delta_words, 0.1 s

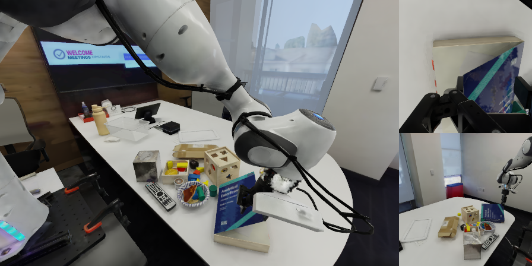R 165 434 322, -16 98 15, -96 -19 22, 64. Camera 592, 0 43 90, 100 1 0

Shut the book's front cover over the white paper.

R right 19 down 53 away 23 tipaway 4 ccw 1 tipleft 3 close 1
